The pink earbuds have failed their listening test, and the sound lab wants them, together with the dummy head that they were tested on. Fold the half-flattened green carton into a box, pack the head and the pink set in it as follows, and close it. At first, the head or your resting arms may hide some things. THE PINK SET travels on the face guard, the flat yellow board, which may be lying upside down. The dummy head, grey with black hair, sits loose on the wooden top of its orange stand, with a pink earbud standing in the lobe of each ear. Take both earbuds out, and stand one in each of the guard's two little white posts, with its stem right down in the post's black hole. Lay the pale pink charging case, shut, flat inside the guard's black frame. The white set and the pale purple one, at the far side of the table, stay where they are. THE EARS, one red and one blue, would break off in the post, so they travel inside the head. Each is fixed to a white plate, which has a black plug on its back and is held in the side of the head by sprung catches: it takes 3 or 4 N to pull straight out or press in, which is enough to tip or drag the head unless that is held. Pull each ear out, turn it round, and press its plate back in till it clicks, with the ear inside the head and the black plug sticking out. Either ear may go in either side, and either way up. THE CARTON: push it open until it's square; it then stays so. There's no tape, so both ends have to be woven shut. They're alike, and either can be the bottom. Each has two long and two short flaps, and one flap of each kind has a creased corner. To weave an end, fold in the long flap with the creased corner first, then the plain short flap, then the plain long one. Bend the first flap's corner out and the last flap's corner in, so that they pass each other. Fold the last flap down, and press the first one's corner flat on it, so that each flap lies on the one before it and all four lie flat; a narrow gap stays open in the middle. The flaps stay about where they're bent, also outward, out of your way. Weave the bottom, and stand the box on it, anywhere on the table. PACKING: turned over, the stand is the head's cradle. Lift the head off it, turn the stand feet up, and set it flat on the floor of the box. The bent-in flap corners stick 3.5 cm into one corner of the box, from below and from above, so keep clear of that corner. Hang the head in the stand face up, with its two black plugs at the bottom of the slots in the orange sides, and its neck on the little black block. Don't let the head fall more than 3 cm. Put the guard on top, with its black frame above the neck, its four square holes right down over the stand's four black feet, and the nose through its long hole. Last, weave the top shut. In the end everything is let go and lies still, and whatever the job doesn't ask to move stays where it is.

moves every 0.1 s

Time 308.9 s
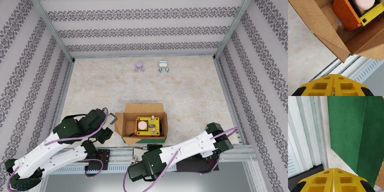C561 R509702285502588547501453588000 L454694307540590518576478439000

L519509510497502499500
L520508512497502499500
L516506508498502498500
L513505505498502497500
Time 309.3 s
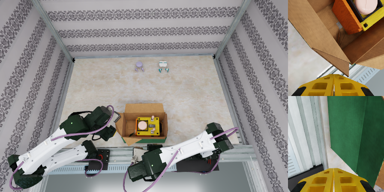C561 R509702285502588547501453588000 L457696309538591517577479440000

L516502503499502497500
L521501503499502497500
L525501503498501497500
L527499505499500497500
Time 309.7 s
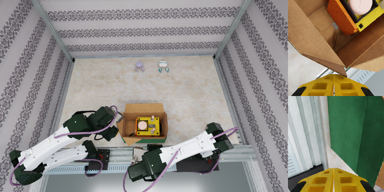C561 R509702285502588547501453588000 L461697309539591514575478437000

L524500509500498496500
L522502513501497496500
L518506516501497496500
L516510517501498497500
